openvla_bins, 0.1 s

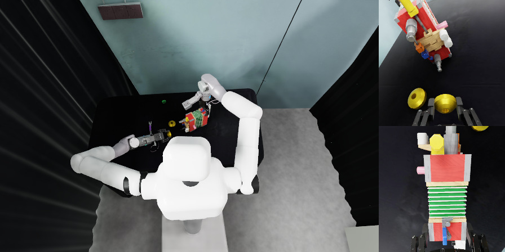R 93 -99 1332, 0 48 88, -48 -77 42, 60. L -142 57 1372, 75 -18 64, 27 96 -5, 38. Camera 1278, 0 -48 -88

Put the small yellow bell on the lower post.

128 128 128 128 128 128 69 135 125 132 130 135 120 0
